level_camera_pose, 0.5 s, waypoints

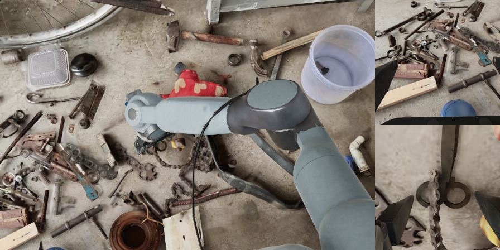R -91 1323 314, 2 100 -4, 88 1 48, 73. L -387 1100 28, -16 56 81, 98 2 18, 101. Camera 1334, 0 96 28, 100 0 0
R477831328502600496588501548073 L403775257484556581598502518101

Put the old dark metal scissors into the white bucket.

R477831329502600496588501548073
